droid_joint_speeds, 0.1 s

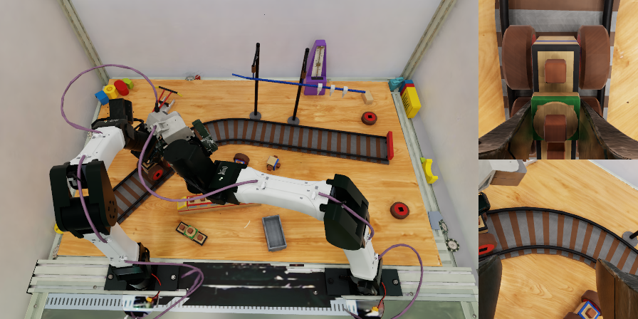R joints 70 116 101 -5 48 -2, 304 168 248, 91 34 -23, 40 -87 28, 71. L joints 7 96 65 -37 23 42, 360 309 74, 41 -34 -85, -63 -77 1, 31. Camera -178 10 953, 51 3 -86, 2 -100 -2

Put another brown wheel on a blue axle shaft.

[0.00, 0.00, 0.00, 0.00, 0.00, 0.00, 0.18, 0.00, 0.00, -0.02, 0.03, 0.00, 0.00, 0.79]
